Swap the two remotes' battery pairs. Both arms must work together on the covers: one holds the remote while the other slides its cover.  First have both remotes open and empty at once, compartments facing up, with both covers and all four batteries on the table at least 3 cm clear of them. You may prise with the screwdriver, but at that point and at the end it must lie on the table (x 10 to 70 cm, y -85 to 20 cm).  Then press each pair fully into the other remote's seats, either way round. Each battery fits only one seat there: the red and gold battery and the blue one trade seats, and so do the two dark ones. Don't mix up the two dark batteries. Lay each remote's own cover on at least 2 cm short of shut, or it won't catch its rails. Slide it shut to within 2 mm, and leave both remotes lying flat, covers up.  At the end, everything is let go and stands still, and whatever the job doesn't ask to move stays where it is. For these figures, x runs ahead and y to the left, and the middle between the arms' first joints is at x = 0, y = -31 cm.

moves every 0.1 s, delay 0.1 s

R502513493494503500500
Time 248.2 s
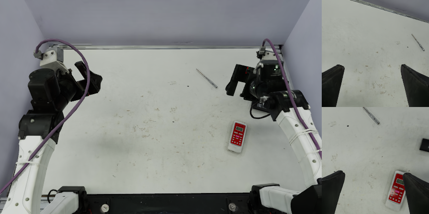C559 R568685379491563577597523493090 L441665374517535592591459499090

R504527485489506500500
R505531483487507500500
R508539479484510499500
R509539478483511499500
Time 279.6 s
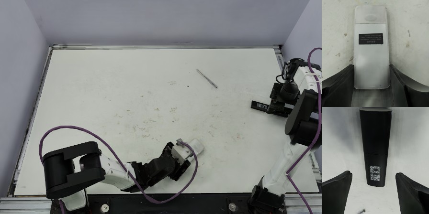C559 R613730389516599502466507406067 L518735331565549558566503424054

L468542487492502520490
R500499502 L468542487492502520490
R500499502 L468542487492502520490
R500499502 L468542487492502520490
R500499502 L468542487492502520490
R500499502 L468542487492502520490
R500499502 L468542487492502520490
R500499502 L468542487492502520490
R500499502 L468542487492502520490
R500499502 L468542487492502520490
R500499502 L468542487492502520490
R500499502 L468542487492502520490
R500499502 L468542487492502520490
R500499502 L468541487492502520490
R500499502 L468542487492502520490
R502500504 L468542487492502520490
R504501505 L468541487492502520490
R506502507500499500500 L468542487492502520490
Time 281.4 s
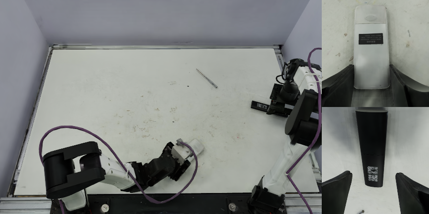C559 R614730389516599501466506406067 L518735331565549558566503425054

R507503507 L468542487492502520490
R506502507500498500500 L468542487492502520490
R504501504 L468542487492502520490
R502499502500497500500 L468542487492502520490
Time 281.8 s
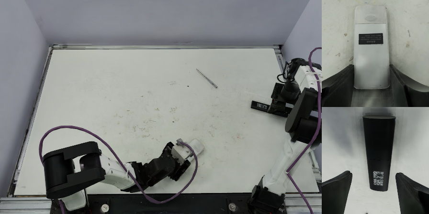C559 R616732391516599501464507407067 L518735331565549558566503425054

R500498501500497500500 L468542487492502520490
R499498500500497500500 L468542487492502520490
R499498500500497500500 L468542487492502520490
R499498500500497500500 L468542487492502520490
R499498500 L468542487492502520490
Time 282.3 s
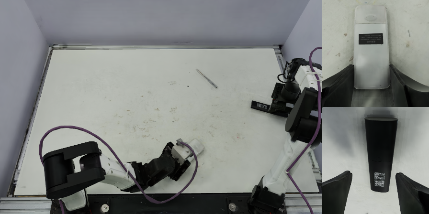C559 R616732391516599501465506406067 L518735331565549558566503425054

R499498501 L468541487492502520490
R499498501 L468542487492502520490
L468542487492502520490
L468542487492502520490
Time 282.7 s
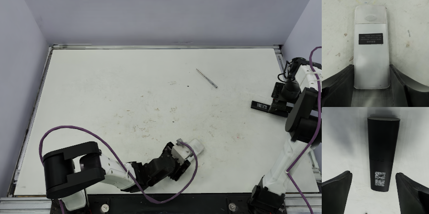C559 R616731391516599502467507406067 L518735331565549558566503425054

L468542487492502520490
L468541487492502520490
R498505498498500501500 L468542487492502520490
R498510496496500502500 L468542487492502520490
R498511497496500502500 L468542487492502520490
R498513497496500502500 L468542487492502520490
R498512496497500502500 L468542487492502520490
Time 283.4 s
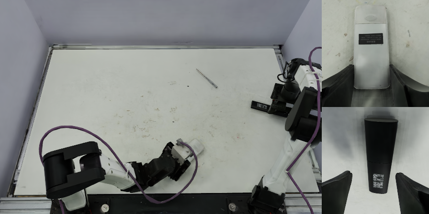C559 R616734390515599498467503406067 L518735331565549558566503425054

R498510497497500502500 L468542487492502520490
R498511497497500502500 L468542487492502520490
R498513496497500502500 L468542487492502520490
R498513496497500502500 L468542487492502520490
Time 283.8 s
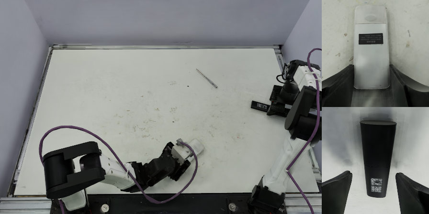C559 R615736390514599496467501406067 L518735331565549558566503425054

R499509497 L468541487492502520490
R499508497 L468542487492502520490
R499506498 L468542487492502520490
R499505498 L468542487492502520490
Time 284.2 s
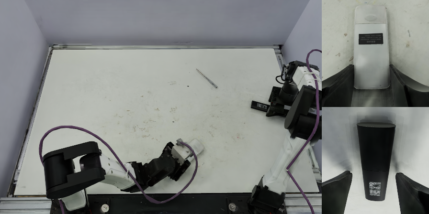C559 R615737390513599495467500406067 L518735331565549558566503424054

R499505498 L468542487492502520490
R499505498 L468542487492502520490
R499505498 L468542487492502520490
R500504498 L468542487492502520490
R500503498 L468542487492502520490
R500502499 L468542487492502520490
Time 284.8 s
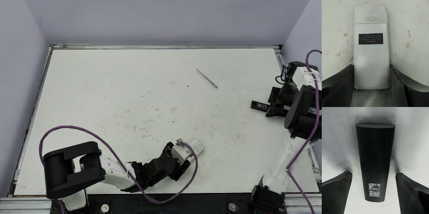C559 R615738389512599495467499406067 L518735331565549558566503424054

R500502498 L468541487492502520490
R500502498 L468541487492502520490
R500502498 L468542487492502520490
L468542487492502520490
L468542487492502520490
L468541487492502520490
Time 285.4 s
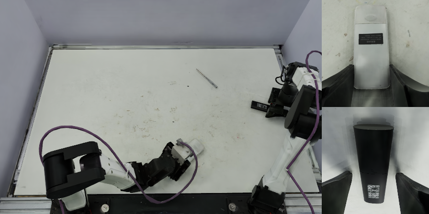C559 R615739389512599494467499406067 L518735331565549558566503424054

L468542487492502520490
R500500500499500500460 L468542487492502520490
R500500500499500500460 L468542487492502520490
R500500500500500500460 L468541487492502520490
R500499500500500499476 L468541487492502520490
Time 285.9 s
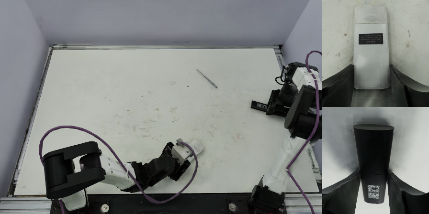C559 R615739389512599494467499406040 L518735331565549558566503424054

R500499500500500499476 L468542487492502520490
R500500500500500500476 L468542487492502520490
L468542487492502520490
L468542487492502520490
L468542487492502520490
L468541487492502520490
L468542487492502520490
L468542487492502520490
L468542487492502520490
L468541487492502520490
R500488500 L468541487492502520490
R500477500 L468542487492502520490
R500466500 L468542487492502520490
R501457502 L468541487492502520490
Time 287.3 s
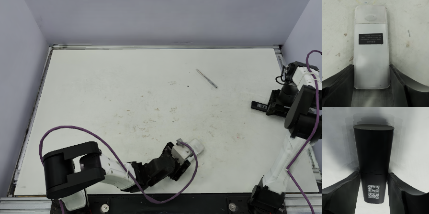C559 R615737389512599493467497406040 L518735331565549558566503424054

R486464498501496499490 L468541487492502520490
R471473492501492499490 L468542487492502520490
R458479487501488499490 L468542487492502520490
R462480489502489499490 L468542487492502520490
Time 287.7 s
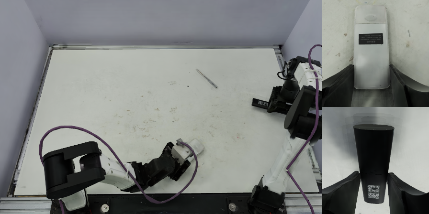C559 R610732386511599491471494405040 L518735331565549558565503424054

R463479493505488498490 L468542487492502520490
R465482494506489498490 L468542487492502520490
R459485491505487499490 L468541487492502520490
R466484497506489499490 L468541487492502520490
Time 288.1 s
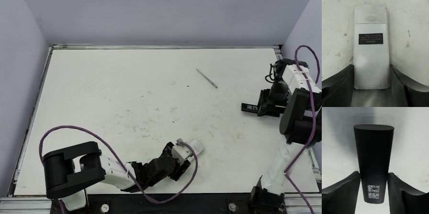C559 R598731382512599491482493402040 L518735331565549558566503424054

R464484498506488499490 L468542487492502520490
R464485497506488499490 L468542487492502520490
R457487493506487499490 L468541487492502520490
R465486496506489500490 L468541487492502520490
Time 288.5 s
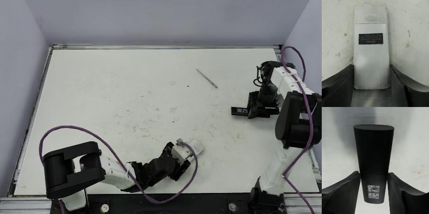C559 R587730379513599493494494400040 L518735331565549558566503424054

R464486496506489500490 L468542487492502520490
R464486496506490500490 L468542487492502520490
R458488492505488500490 L468541487492502520490
R463487494505490500490 L468542487492502520490
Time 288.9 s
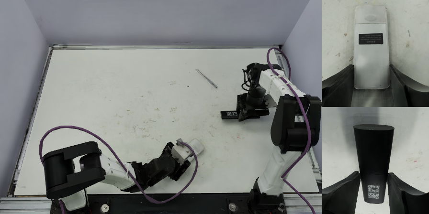C559 R576730376514599495506494400040 L518735331565549558566503424054

R463487495506490501490 L468542487492502520490
R464487494506491501490 L468542487492502520490
R458488492506490501490 L468541487492502520490
R464487494505492501490 L468542487492502520490
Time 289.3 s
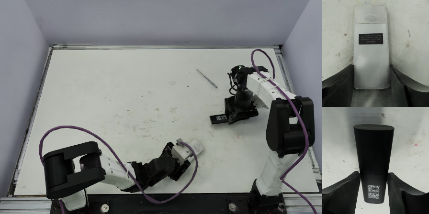C559 R565729373514599498519495402040 L518735331565549558565503424054

R462488494506492502490 L468541487492502520490
R463488493505492502490 L468541487492502520490
R457488491505491502490 L468541487492502520490
R463487493505492502490 L468542487492502520490
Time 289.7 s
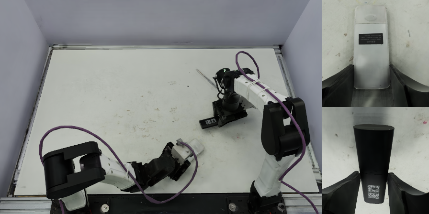C559 R555729371515599500528496404040 L518735331565549558565503424054

R462487493505492502490 L468542487492502520490
R462487494505493503490 L468542487492502520490
R456487493505491503490 L468541487492502520490
R461487496505493503490 L468541487492502520490
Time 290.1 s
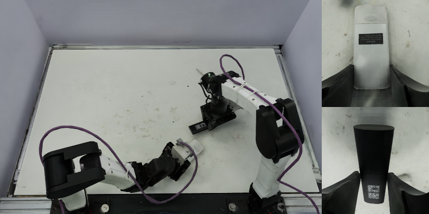C559 R544729367515599502539496408040 L518735331565549558566503424054

R459487497504492503490 L468542487492502520490
R459488497503492503490 L468542487492502520490
R454491494502490502490 L468541487492502520490
R461493492501492502490 L468541487492502520490
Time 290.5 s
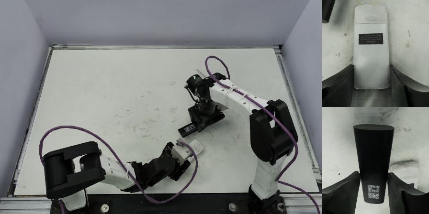C559 R531727364512599507551499414040 L518735331565549558566503424054

R461494491501492502490 L468542487492502520490
R461493491501492502490 L468542487492502520490
R457492491501491502490 L468541487492502520490
R461492492501492502490 L468541487492502520490
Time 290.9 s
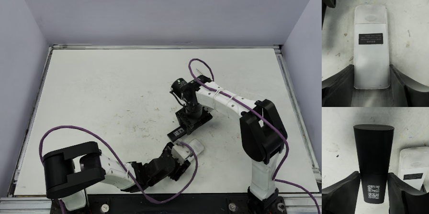C559 R522728362512599508559500419040 L518735331565549558566503424054

R469500492501494502490 L468541487492502520490
R479506494501497501490 L468542487492502520490
R482510496501498501490 L468542487492502520490
R485508500 L468541487492502520490
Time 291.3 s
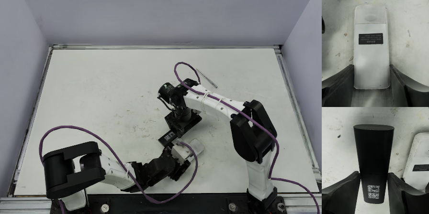C559 R513730359511599508565499424040 L518735331565549558566503424054

R487508500 L468542487492502520490
R490507501502500503490 L468542487492502520490
R492508501502501503490 L468541487492502520490
R494510500 L468542487492502520490
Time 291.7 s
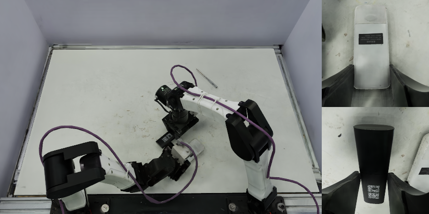C559 R511733359511599509566500425040 L518735331565549558566503424054

R494510499 L468541487492502520490
R494510500 L468541487492502520490
R494509499 L468542487492502520490
R494506499 L468542487492502520490
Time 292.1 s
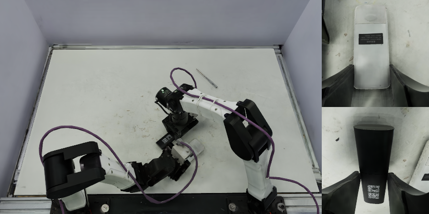C559 R511736359510599509566500425040 L518735331565549558565503424054

R495504499 L468541487492502520490
R495501499 L468542487492502520490
R495501499 L468541487492502520490
R495500498 L468541487492502520490
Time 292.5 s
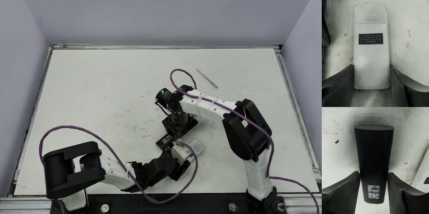C559 R511736359510599510566501425040 L518735331565549558565503424054

R495500498 L468541487492502520490
R496500498 L468542487492502520490
R497500498 L468541487492502520490
R498500498 L468542487492502520490
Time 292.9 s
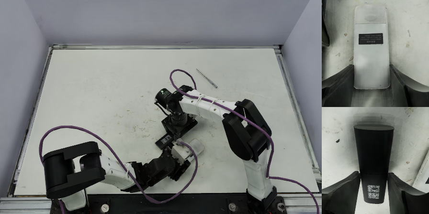C559 R510737359509599510565501424040 L518735331565549558565503424054

L468542487492502520490
L468542487492502520490
L468542487492502520490
L468541487492502520490
L468541487492502520490
R500502500499500499490 L468541487492502520490
R501505499 L468542487492502520490
R501507499498500498490 L468541487492502520490
R501507499 L468542487492502520490
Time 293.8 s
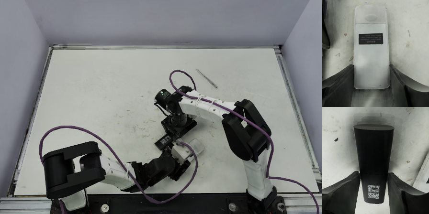C559 R510737358509599509565501424040 L518735331565549558565503424054

R501506499 L468541487492502520490
R501503500 L468542487492502520490
L468542487492502520490
R500500500500500499523 L468541487492502520490
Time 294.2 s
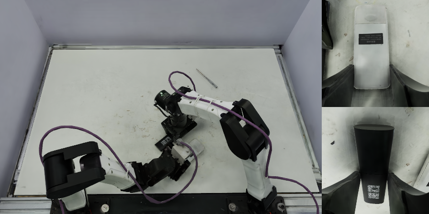C559 R510739358510599508565499424040 L518735331565549558565503424054

R500500500500500499523 L468541487492502520490
R500500500500500499521 L468541487492502520490
L468542487492502520490
L468542487492502520490
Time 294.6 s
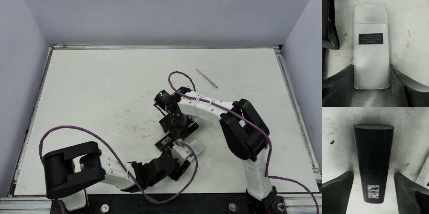C559 R510739358510599508565499424062 L518735331565549558565503424054

L468541487492502520490
L468541487492502520490
L468542487492502520490
L468541487492502520490
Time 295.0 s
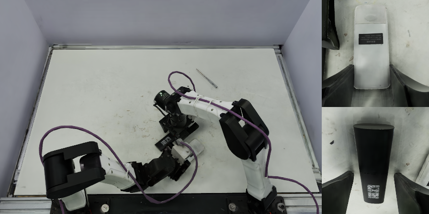C559 R510739358511599508565499424062 L518735331565549558565503424054

L468541487492502520490
L468541487492502520490
L468541487492502520490
L468542487492502520490
L468542487492502520490
L468542487492502520490
L468541487492502520490
L468541487492502520490
R500488501 L468541487492502520490
R500477501 L468542487492502520490
R500467501 L468542487492502520490
R501462500 L468541487492502520490
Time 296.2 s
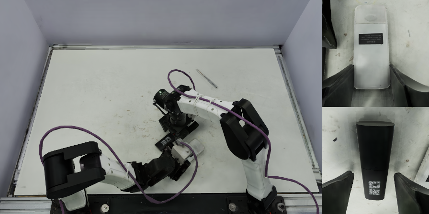C559 R510735359511599508565499424062 L518735331565549558565503424054

R516471490500500502492 L468541487492502520490
R530480483500499503492 L468541487492502520490
R540488477500499505494 L468541487492502520490
R540490480502499507492 L468541487492502520490
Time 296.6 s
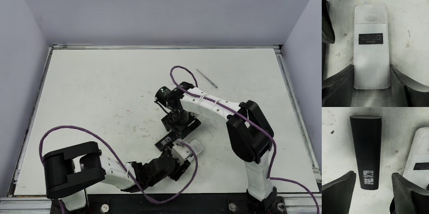C559 R516730353513599506565496424055 L518735331565549558565503424054

R533493487503499509492 L468541487492502520490
R525495489502498509494 L468541487492502520490
R518497491502497509500 L468541487492502520490
R512497493501497508500 L468542487492502520490
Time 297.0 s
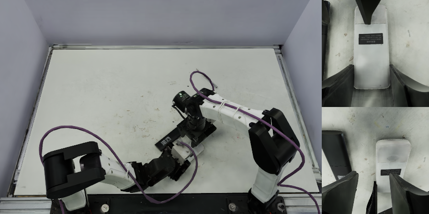C559 R527729349510599508565499424047 L518735331565549558565503424054

R509501494501497508500 L468542487492502520490
R507502495501498507500 L468542487492502520490
R506504495501498507500 L468541487492502520490
R505503496501498506500 L468541487492502520490
